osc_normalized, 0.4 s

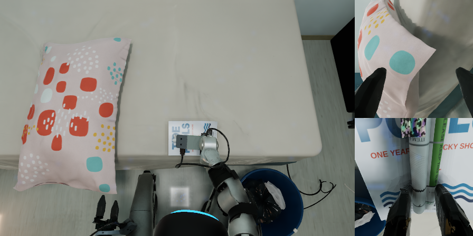R 354 -55 33, 29 2 -96, 95 7 29, 24. L 75 266 44, 94 17 -28, -22 -30 -93, 78. Camera 161 22 915, 29 5 -96, 14 -99 0

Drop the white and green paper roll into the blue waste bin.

[-0.031, -0.033, 0.130, -0.009, 0.003, 0.009, 0.69, 0.000, 0.000, 0.000, 0.000, 0.000, 0.000, -1.00]
